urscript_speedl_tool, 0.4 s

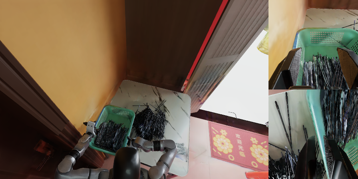R -27 970 280, -44 88 20, -76 -48 43, 11. L -244 854 393, 27 35 90, 96 -1 -29, 49. Camera 1102, 1 77 64, 100 -1 0

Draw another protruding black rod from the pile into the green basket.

speedl(in_tool([0.001, -0.118, 0.003, 0.09, 0.03, -0.23]), a=5) # right
rq_move(224) # right
speedl(in_tool([0.000, 0.000, 0.000, 0.00, 0.00, 0.00]), a=5) # left
rq_move(100) # left
